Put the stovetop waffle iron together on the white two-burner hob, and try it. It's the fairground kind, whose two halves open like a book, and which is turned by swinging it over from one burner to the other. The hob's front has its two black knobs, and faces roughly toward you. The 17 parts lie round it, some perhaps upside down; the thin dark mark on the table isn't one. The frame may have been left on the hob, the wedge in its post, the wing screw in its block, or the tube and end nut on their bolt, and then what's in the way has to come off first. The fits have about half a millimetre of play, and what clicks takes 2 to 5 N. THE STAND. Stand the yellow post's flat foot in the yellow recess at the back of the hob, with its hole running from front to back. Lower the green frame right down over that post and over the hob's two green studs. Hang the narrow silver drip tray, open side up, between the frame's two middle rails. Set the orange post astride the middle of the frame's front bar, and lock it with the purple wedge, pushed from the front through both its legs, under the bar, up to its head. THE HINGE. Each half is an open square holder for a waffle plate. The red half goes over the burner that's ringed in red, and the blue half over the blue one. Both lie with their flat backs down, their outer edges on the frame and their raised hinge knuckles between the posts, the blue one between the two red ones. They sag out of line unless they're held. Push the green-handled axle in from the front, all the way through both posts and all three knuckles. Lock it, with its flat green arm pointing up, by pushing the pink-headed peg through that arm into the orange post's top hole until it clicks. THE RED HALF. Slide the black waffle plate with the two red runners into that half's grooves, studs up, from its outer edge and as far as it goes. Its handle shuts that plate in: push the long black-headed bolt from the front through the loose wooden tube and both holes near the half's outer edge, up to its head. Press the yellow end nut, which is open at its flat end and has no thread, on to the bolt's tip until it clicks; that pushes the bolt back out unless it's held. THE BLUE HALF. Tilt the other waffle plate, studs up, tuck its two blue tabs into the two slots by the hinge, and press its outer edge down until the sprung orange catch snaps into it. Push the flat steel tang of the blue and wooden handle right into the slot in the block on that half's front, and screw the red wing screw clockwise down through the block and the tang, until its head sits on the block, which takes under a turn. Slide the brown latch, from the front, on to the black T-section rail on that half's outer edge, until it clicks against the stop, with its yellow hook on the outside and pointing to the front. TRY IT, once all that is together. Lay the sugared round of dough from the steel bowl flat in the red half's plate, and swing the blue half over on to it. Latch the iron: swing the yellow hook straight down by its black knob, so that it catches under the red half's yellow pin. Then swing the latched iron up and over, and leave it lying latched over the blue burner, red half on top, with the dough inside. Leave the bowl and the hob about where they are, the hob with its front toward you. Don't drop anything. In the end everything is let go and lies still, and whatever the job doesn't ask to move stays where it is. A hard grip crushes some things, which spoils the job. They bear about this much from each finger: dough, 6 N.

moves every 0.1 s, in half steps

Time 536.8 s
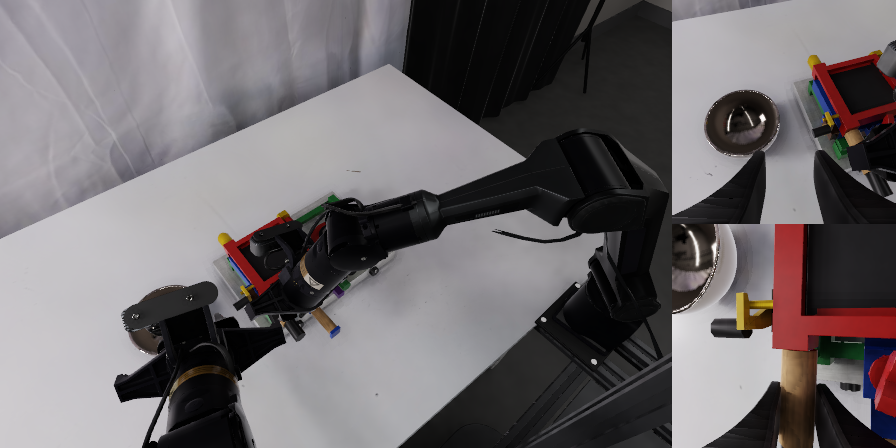C552 R477653325454589501573537557021 L460619305471564571593502536030

R496502505
R496500505
R498500503
hold
R499496502
R499490502
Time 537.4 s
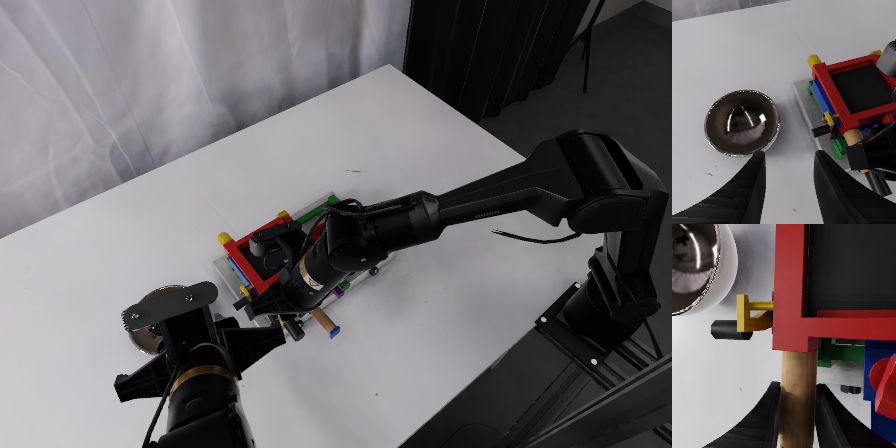C552 R477654325454589502573537557021 L460619305471564571593502536030

R499490502499498502514
R500492500499498502513
R500492500500498500510
R500492500
R503492500
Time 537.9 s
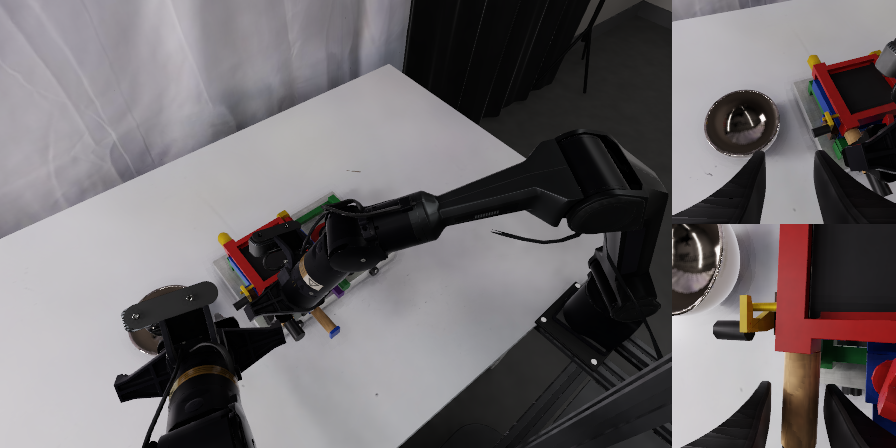C552 R476654325453588502572537558034 L460619305471564571593502536030

R503492500
R511474498
R521456498
R525428504
R522408507
R535398536505498506500
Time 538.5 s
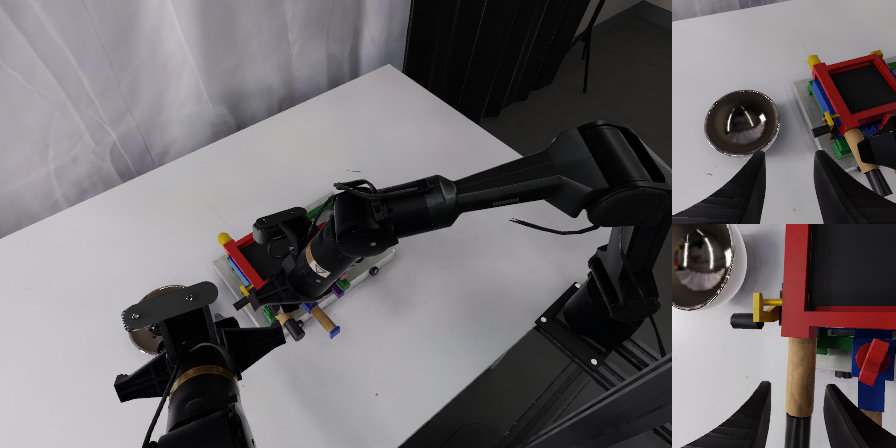C552 R480644326454589501572537558034 L460619305471564571593502536030

R549392564512494511500
R568398583518490516500
R580408590524488515500
R580430577522490514500
R569442564520490513500
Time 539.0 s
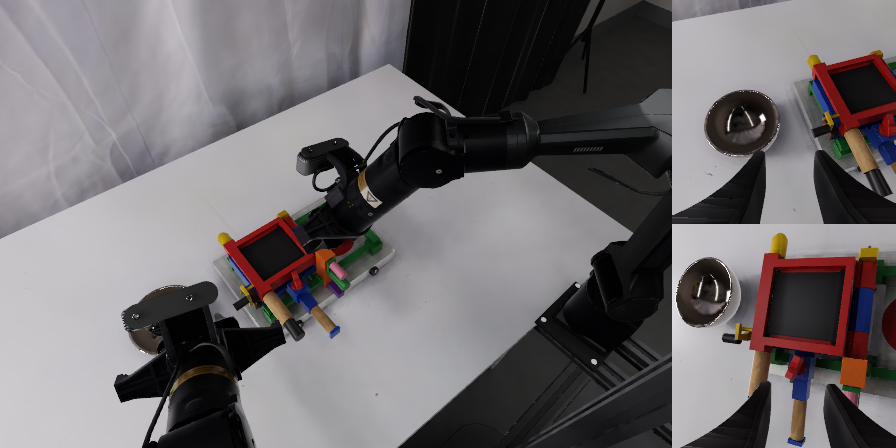C552 R493626341446584508565536567034 L460619305471564571593502536030

R562450557519492512500
R544462538514494508500
R548466536516494509500
R557466538517494510500
R568464543520492510500
